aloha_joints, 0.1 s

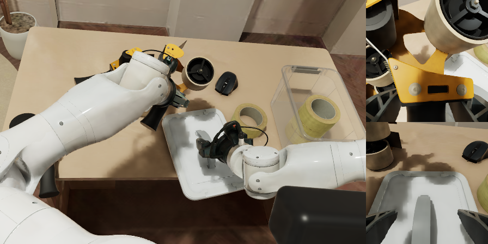R joints -5 -59 -33 -110 107 -11 -54, 471 -16 84, 73 23 -64, 32 -95 2, 80. L joints 29 -38 -23 -103 -97 49 30, 530 130 174, 54 -30 -79, -45 -89 2, 46. Camera -33 203 853, 57 -14 -81, 0 -99 17
[0.512, -0.658, -0.404, -1.790, -1.688, 0.857, 0.530, 0.54, -0.089, -1.031, -0.584, -1.911, 1.870, -0.190, -0.940, 0.94]

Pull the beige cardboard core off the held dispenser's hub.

[0.450, -0.726, -0.301, -1.740, -1.653, 0.803, 0.509, 0.01, 0.005, -0.966, -0.587, -1.989, 1.868, -0.107, -0.914, 0.99]
